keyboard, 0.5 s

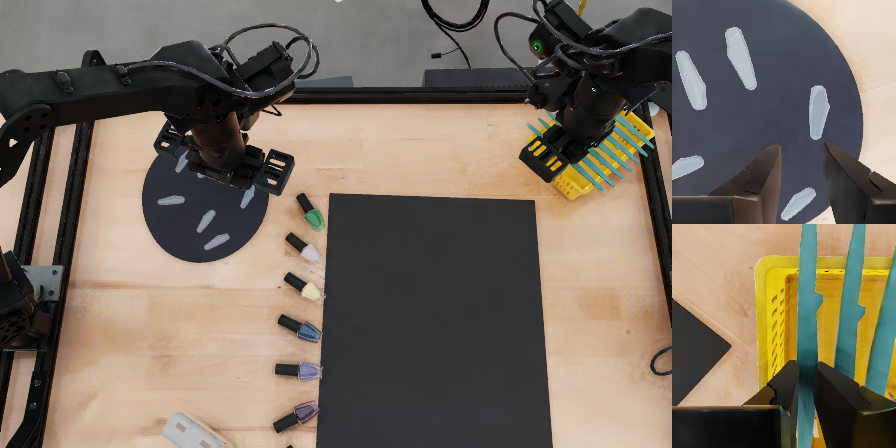R 311 819 426, 2 100 -2, 75 0 66, 6. L -159 828 393, -1 100 -2, 93 0 -37, 19. Camera 887, -1 93 37, 100 2 0

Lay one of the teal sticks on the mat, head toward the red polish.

R> r22 w1 x4 L> x1
